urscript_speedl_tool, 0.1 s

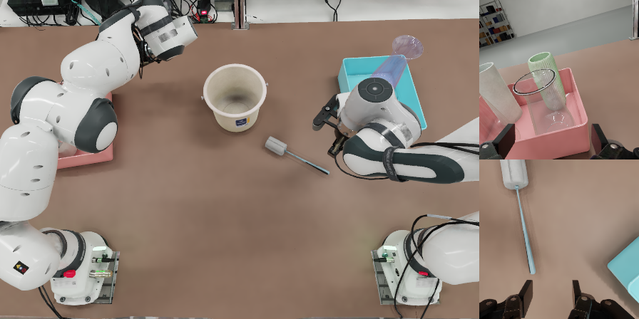R 301 905 382, 6 100 3, 64 -7 77, 48. L -483 881 676, -90 39 -17, -7 25 97, 86. Camera 1057, -2 94 35, 100 2 0

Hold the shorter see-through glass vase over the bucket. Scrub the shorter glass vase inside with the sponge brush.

speedl(in_tool([0.007, -0.063, 0.093, 0.12, 0.09, -0.16]), a=5) # right
rq_move(113) # right
speedl(in_tool([-0.033, -0.046, 0.042, 0.01, 0.38, -0.35]), a=5) # left
rq_move(0) # left
